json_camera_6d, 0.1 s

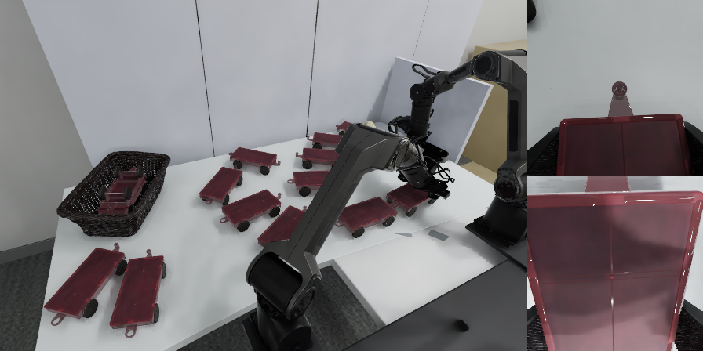R 545 -85 1036, 15 82 55, 71 -48 52, 74. L 487 37 860, 61 37 71, 50 51 -70, 75. Camera 569, 0 -81 -58
{"right": {"position": [0.545, -0.085, 1.036], "rotation": [-0.688, -0.308, 0.657, 0.709, -0.478, 0.518], "gripper": 0.074}, "left": {"position": [0.487, 0.037, 0.860], "rotation": [0.617, -0.777, -0.126, 0.502, 0.512, -0.697], "gripper": 0.075}}

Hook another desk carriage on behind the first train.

{"right": {"position": [0.546, -0.099, 1.021], "rotation": [-0.682, -0.305, 0.665, 0.713, -0.479, 0.512], "gripper": 0.062}, "left": {"position": [0.487, 0.036, 0.861], "rotation": [0.616, -0.777, -0.125, 0.503, 0.511, -0.697], "gripper": 0.062}}
